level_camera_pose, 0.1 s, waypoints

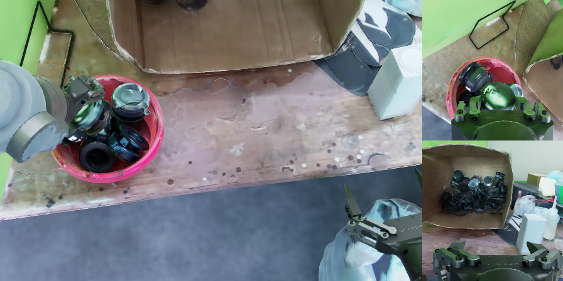R 241 816 329, -21 28 94, 98 0 22, 103. L -184 815 434, 12 88 45, 65 -41 64, 57. Camera 967, 0 90 43, 100 0 0
R560704332479528594598500522103 L454704359512588545565459564057

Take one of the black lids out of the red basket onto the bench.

L454703359512588545565458564046
